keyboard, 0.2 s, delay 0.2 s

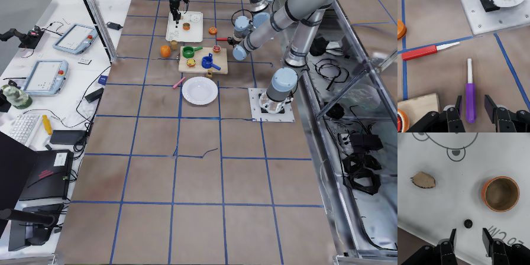R -142 944 1480, 0 100 0, 49 0 -87, 41. L 295 934 1197, 14 87 48, 97 -1 -26, 36. Camera 1000, 3 88 48, 100 -3 0

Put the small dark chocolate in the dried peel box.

R> d1 f1 x5
